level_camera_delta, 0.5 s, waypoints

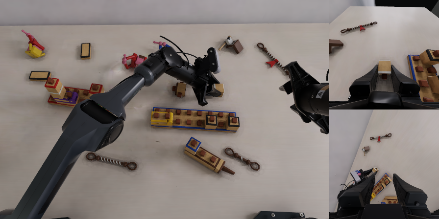R 298 500 302, -3 83 56, 54 49 -69, 47. L 166 672 434, 77 64 0, 0 0 -100, 31. Camera 698, 0 88 47, 100 0 0

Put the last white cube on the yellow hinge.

R500500500500500500501 L485467499467471503469
